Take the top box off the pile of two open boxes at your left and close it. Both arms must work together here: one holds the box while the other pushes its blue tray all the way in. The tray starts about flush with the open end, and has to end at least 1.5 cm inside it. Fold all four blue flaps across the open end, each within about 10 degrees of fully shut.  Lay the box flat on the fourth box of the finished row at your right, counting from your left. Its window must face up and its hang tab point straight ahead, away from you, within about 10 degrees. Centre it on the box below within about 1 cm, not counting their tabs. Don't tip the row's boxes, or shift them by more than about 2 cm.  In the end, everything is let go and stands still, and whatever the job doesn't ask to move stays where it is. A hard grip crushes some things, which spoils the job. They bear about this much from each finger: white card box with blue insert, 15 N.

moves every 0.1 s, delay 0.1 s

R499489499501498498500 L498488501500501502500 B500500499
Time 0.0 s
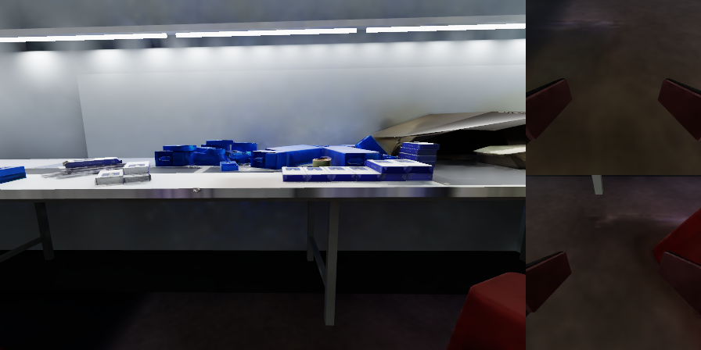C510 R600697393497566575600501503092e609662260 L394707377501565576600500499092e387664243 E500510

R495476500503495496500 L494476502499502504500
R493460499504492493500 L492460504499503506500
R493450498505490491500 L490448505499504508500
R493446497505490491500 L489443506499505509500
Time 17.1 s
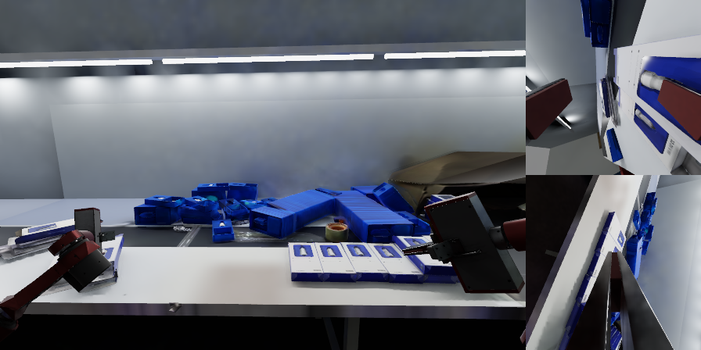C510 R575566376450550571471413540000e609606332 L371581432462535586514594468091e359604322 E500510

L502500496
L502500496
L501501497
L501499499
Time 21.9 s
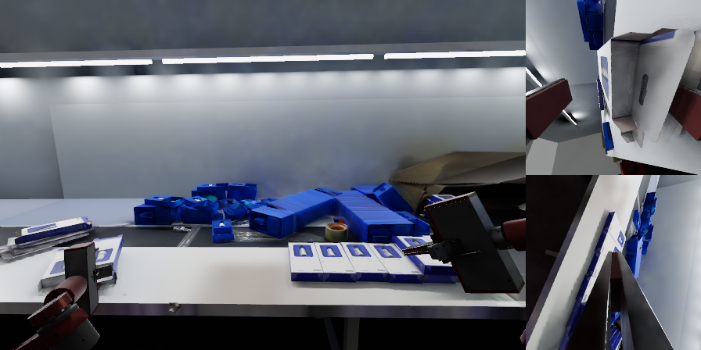C510 R575566376450550571471413540000e609606332 L379594413463526589509597476091e354620310 E500510

L495499512
L495500514
L495499513
L495499513
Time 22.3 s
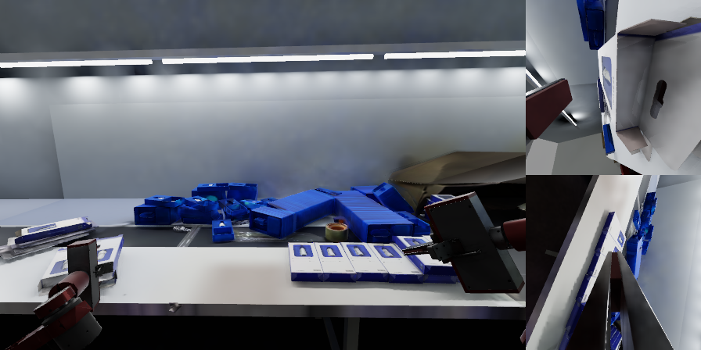C510 R575566376450550571471413540000e609606332 L377594418463526589509597476091e353618311 E500510

L495499513
L495499511
L498496503505500502460
L502491496510500505460
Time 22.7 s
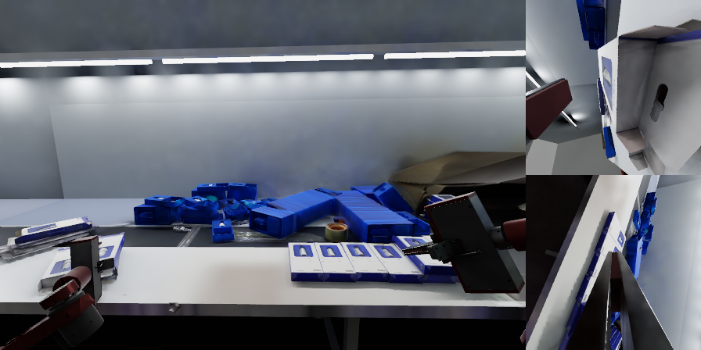C510 R575566376450550571471413540000e609606332 L375593422462524589509597478080e353617312 E500510

L502496496507500503460
L500500499502500501469
L500500500500500500486
L500499500500500500495
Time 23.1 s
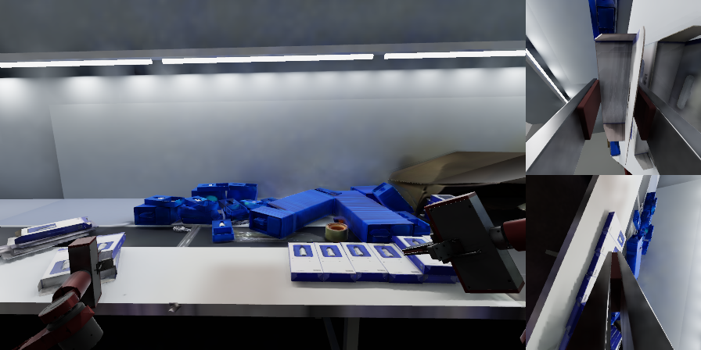C510 R575566376450550571471413540000e609606332 L375591421461516591505599485029e352619310 E500510

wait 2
L500499500500500500506
hold
L500482500506500503500
L500464500513500505500
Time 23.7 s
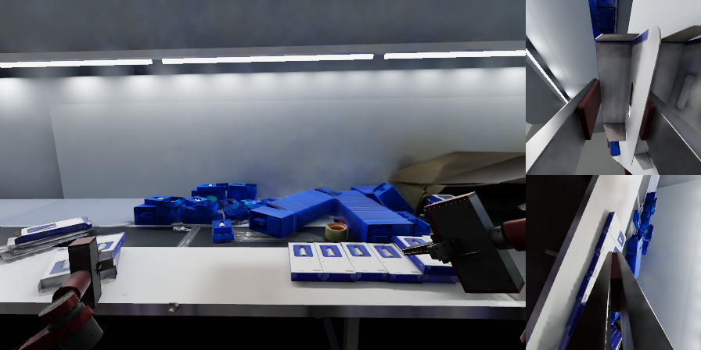C510 R575566376450550571471413540000e609606332 L375590421461514591505599487029e352619309 E500510

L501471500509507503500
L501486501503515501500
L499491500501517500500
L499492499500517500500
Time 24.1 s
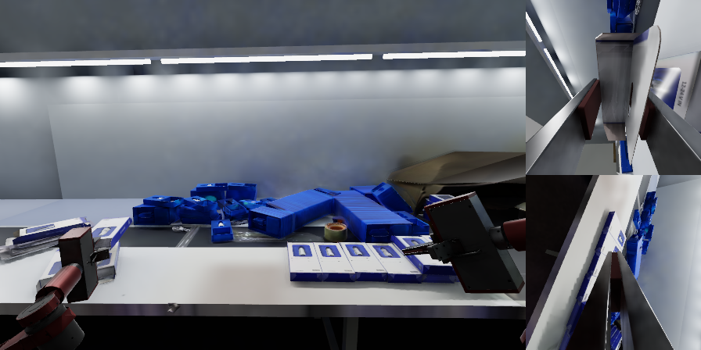C510 R575566376450550571471413540000e609606332 L376580422478503597500600497028e342615303 E500510

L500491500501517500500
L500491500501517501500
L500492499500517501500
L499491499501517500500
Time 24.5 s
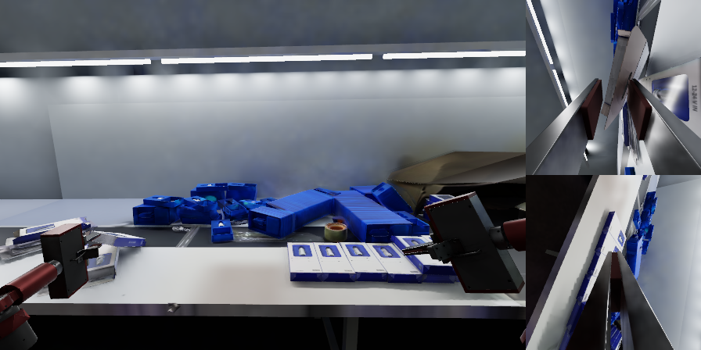C510 R575566376450550571471413540000e609606332 L377577422501502600500600498026e329608294 E500510

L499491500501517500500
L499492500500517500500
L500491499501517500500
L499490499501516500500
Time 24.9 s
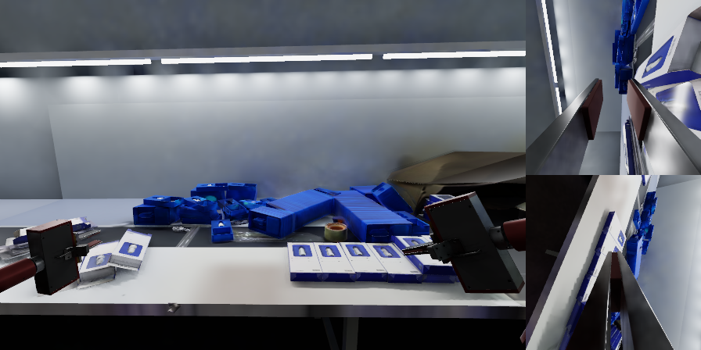C510 R575566376450550571471413540000e609606332 L377574422526502596500600498025e318596286 E500510

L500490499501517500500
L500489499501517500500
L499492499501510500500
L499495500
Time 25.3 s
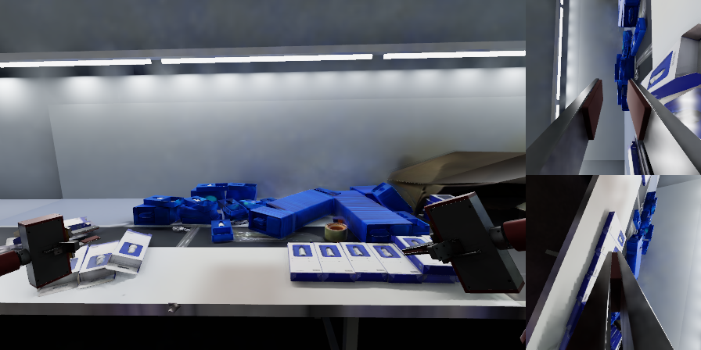C510 R575566376450550571471413540000e609606332 L377571422547500588500600500025e313583284 E500510

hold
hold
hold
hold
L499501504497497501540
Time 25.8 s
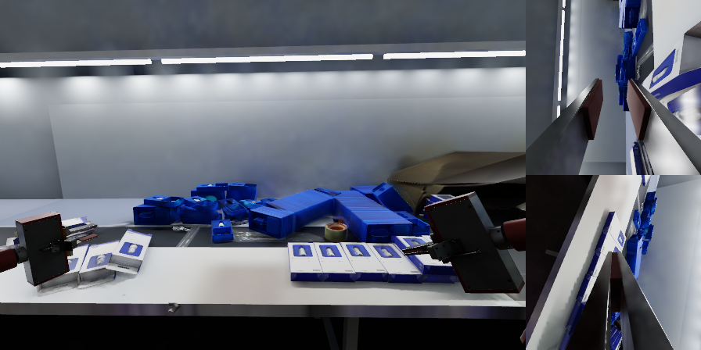C510 R575566376450550571471413540000e609606332 L377570422548500587500600500025e313581284 E500510

L498502507495494502540
L497501510494492503540
L496502513493491503527
L496501512493492502510
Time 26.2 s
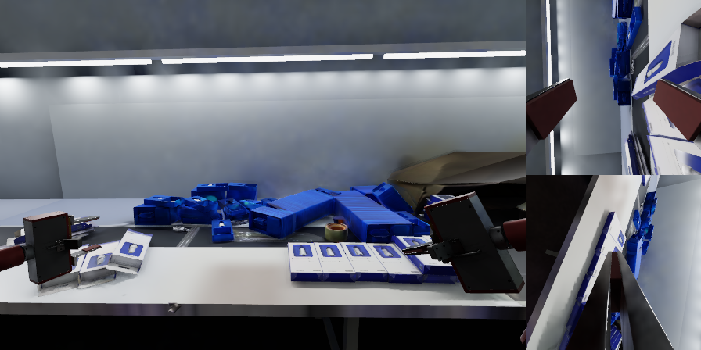C510 R575566376450550571471413540000e609606332 L376573425540509591497600492086e314575286 E500510

L497500511493492502500
L497501512493492503500
L497500511494493503500
L497500511494492502500e510497515
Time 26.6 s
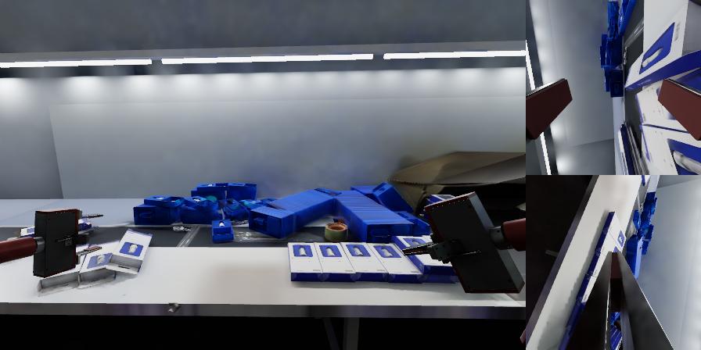C510 R575566376450550571471413540000e609606332 L374574430529520594495598480091e316566291 E500510

L497502513493491502500e512504519
L499505511492492500500
L499504511492493501500
L498503512493492501500e516504520
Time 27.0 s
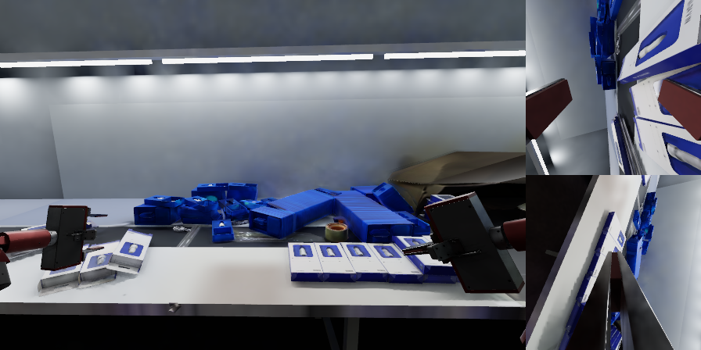C510 R575566376450550571471413540000e609606332 L373576435517531594496595469091e321565298 E500510

L499503512493492501500e517512521
L499508511492493500500
L498507511492493500500
L498505512493492500500e522508522
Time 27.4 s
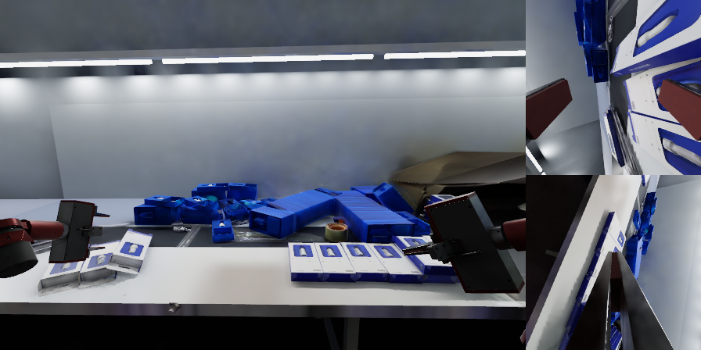C510 R575566376450550571471413540000e609606332 L371579439505542591499591458091e327566307 E500510

L499505512493492500500e524514523
L500508511493493500500
L499506509494494500500
L499503508495495499500e520510516
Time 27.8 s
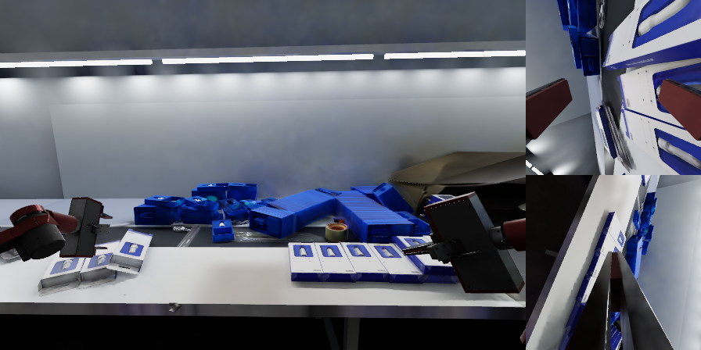C510 R575566376450550571471413540000e609606332 L369582444495551586504586449091e336569315 E500510

L499504507495495499500e522515516
L501507506495496499500
L500504506496496500500
L499503506497496500500e520510512
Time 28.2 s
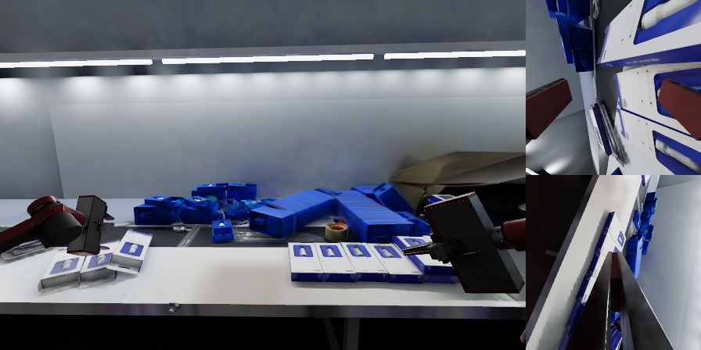C510 R575566376450550571471413540000e609606332 L368584447489557581508582443091e345572322 E500510

L500502505497497500500e521514512
L501505505497497499500
L501503504498498500500
L500502503498498500500
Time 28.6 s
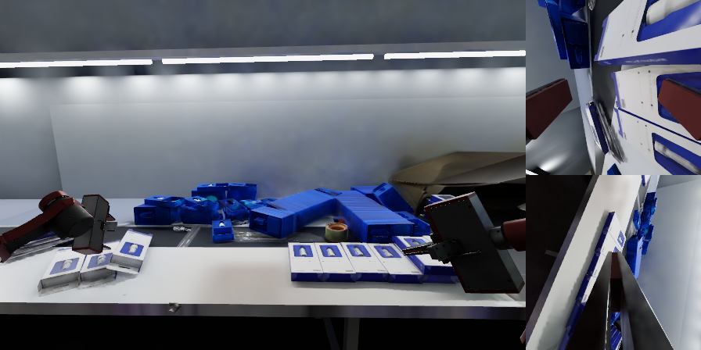C510 R575566376450550571471413540000e609606332 L368586449486561578511580440091e351574326 E500510

L499501503498498500500e515506508
L499502503498498500500e517509508
L501503503498498499500
L501502503498498500500
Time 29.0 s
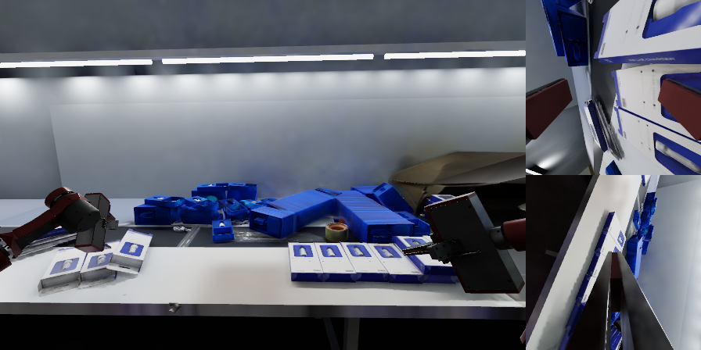C510 R575566376450550571471413540000e609606332 L368586450484562576513578439091e355575328 E500510

L500502503498498500500
L500500503498498500500e515503506
L499501502498498500500e516505506
L501502503498498499500
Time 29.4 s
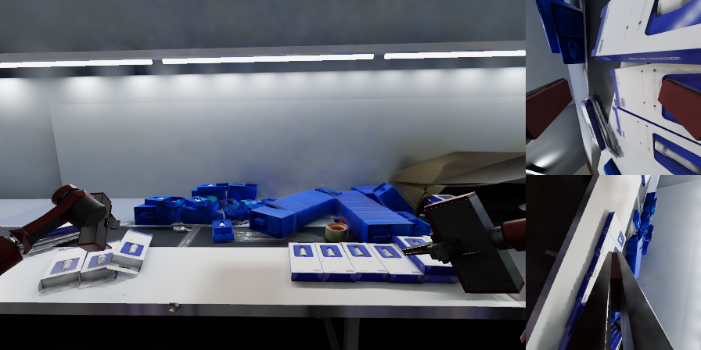C510 R575566376450550571471413540000e609606332 L367586451482565574515576437091e360575330 E500510

L500502503
L500501503498498500500
L499501503498498500500e514499505
L500499502e513503504
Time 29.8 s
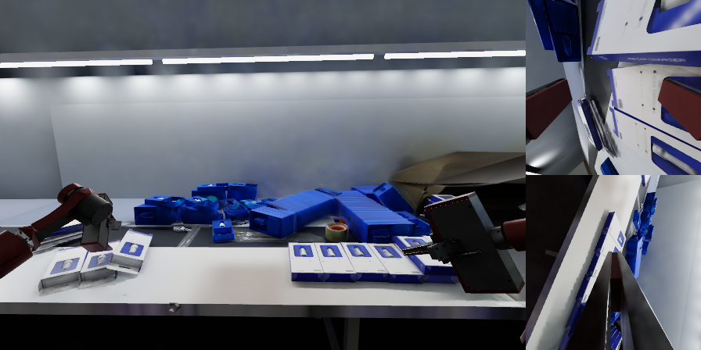C510 R575566376450550571471413540000e609606332 L367588453480567572517574435091e364574332 E500510

hold
hold
hold
hold
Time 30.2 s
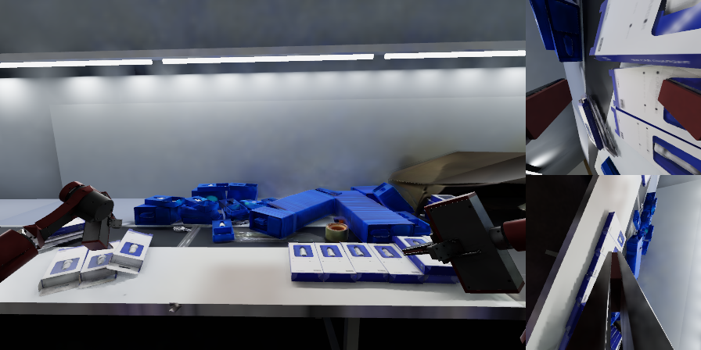C510 R575566376450550571471413540000e609606332 L367587453480567572517574435091e366575333 E500510

L505504501
L510508502500499499500
L507505502
L507501502
L509499503e514503504
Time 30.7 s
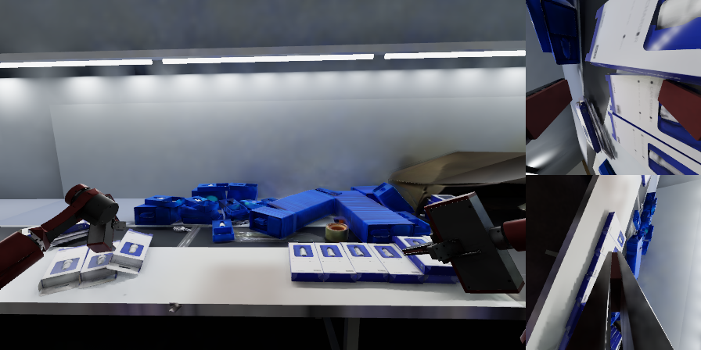C510 R575566376450550571471413540000e609606332 L370589453480567571518574435091e368576333 E500510

L511499504e517503505
L513500505
L512500504
L511499504
